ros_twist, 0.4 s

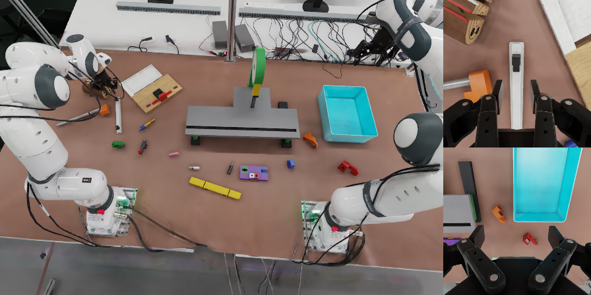R 549 -569 427, -8 -1 -100, 3 -100 0, 88. L 582 642 105, -1 1 -100, 28 -96 -2, 34. Camera -163 -22 1113, 41 2 -91, 7 -100 1

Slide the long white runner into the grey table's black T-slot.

right_twist: {linear: {x: 0.000, y: 0.000, z: 0.000}, angular: {x: 0.00, y: 0.00, z: 0.00}}
right_gripper: {position: 0.088}
left_twist: {linear: {x: 0.002, y: 0.005, z: -0.069}, angular: {x: -0.01, y: 0.00, z: 0.01}}
left_gripper: {position: 0.034}
